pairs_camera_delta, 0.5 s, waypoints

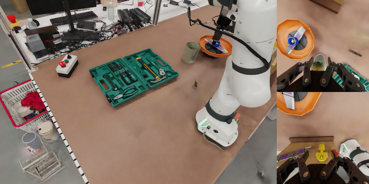R 892 -381 1099, 22 81 54, 69 -52 51, 85. L 502 -341 1046, -8 64 76, -32 70 -63, 61. Camera 757, 8 -64 -76

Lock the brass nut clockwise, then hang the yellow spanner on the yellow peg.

R: position x=-22 y=-25 z=+5 rotation rx=+0.1 ry=+0.0 rz=-0.4 grip=+1 | L: grip=-1
